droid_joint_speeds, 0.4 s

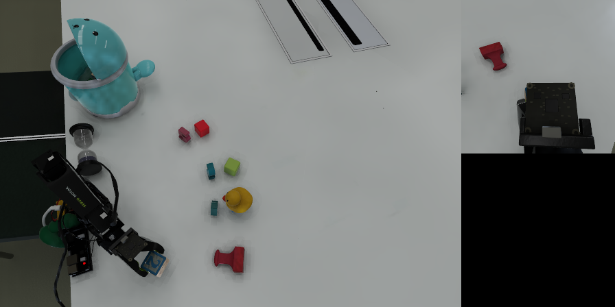R joints 63 -19 50 15 11, 69 -118 53, 32 -62 -72, -81 -57 13, 31. Camera 148 -200 523, 21 43 -88, 94 -34 6

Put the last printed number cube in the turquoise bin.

[-0.75, -0.07, -0.22, 0.20, -0.01, 1.00]
